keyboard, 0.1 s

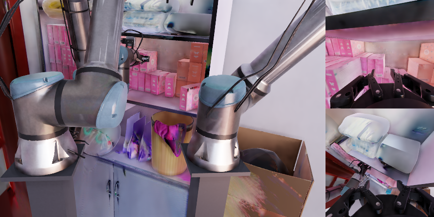R 58 -77 952, -7 85 52, 100 3 9, 88. L -104 173 1187, 22 18 96, 97 0 -22, 55. Camera 373, 2 35 94, 100 -5 0

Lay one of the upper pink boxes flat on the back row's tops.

-
